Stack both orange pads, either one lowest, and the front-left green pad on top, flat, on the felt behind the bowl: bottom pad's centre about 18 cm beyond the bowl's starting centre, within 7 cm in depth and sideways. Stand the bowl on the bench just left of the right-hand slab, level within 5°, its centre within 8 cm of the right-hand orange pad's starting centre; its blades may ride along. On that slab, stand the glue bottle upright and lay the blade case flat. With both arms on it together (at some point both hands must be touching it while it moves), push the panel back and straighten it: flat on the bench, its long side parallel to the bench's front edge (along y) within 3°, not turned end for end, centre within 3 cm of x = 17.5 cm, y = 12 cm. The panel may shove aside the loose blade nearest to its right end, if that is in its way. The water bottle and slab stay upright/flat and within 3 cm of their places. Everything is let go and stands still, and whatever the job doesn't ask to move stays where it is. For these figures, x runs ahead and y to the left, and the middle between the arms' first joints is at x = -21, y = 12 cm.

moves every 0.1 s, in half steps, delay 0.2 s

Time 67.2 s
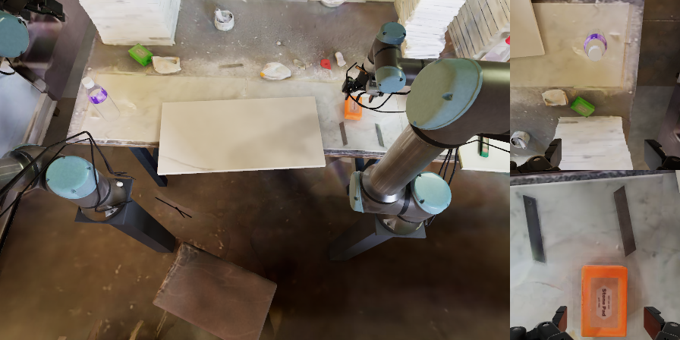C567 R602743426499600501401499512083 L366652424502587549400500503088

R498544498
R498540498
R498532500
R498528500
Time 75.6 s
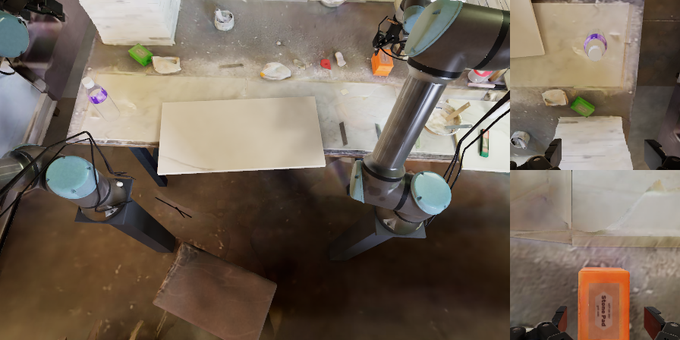C567 R638741482500600500400500503083 L366652424502587549400500503088

R500496502
hold
hold
hold
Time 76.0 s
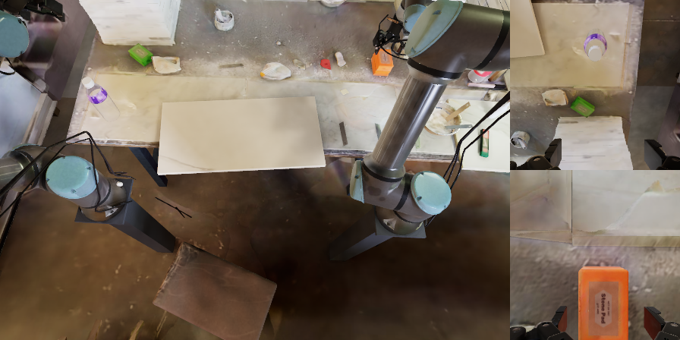C567 R637740482500600500400500503083 L366652424502587549400500503088

hold
L503504508498498500500
L510514531496492496500
L523532565492482495500
L537556606487470491500
L550588645481460487500
L563624678477448486500
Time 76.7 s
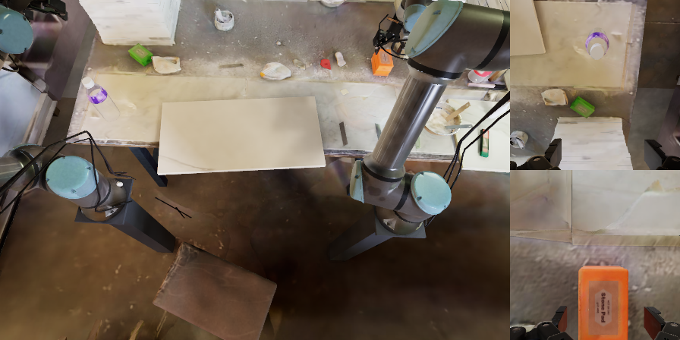C567 R637740482500600500400500503083 L368656430500589546400502496088

L572662701475440486500
L557638660479450489500
L558668666479446489500
L560700666477442490500
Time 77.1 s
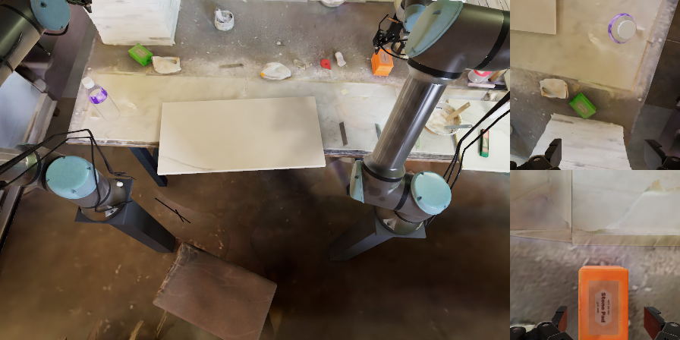C567 R637740482500600500400500503083 L375670450497593537403506477088

L545666631481452493500
L547700633481446493500
L545728629480442495500
L535686600486454497500
